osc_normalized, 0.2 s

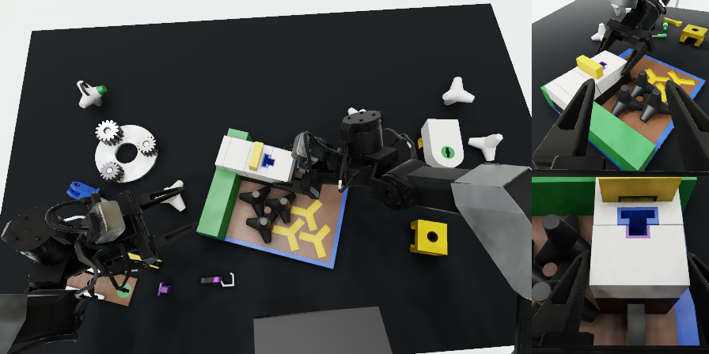R 443 -7 67, 28 82 -51, 95 -32 0, 67. L 346 162 178, 37 -92 -10, -93 -37 -3, 53. Camera 230 41 677, 30 -2 -95, -7 -100 0

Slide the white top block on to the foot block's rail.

[0.006, 0.000, 0.000, 0.001, 0.000, -0.010, -0.91, 0.000, 0.000, 0.000, 0.000, 0.000, 0.000, -0.14]
